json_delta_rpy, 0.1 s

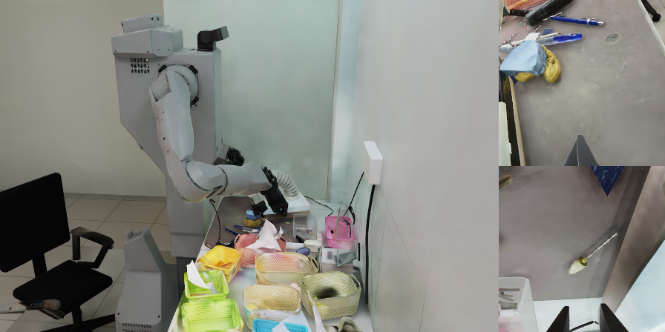R 414 -107 59, 37 36 -86, -38 90 22, 18. L 200 54 77, 13 -90 -42, -92 5 -38, 0. Camera 461 -1812 883, -10 93 -34, 99 11 0

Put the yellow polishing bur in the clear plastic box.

{"right": {"position": {"x": -0.2, "y": 0.4, "z": 0.2}, "grip": 0.22}}
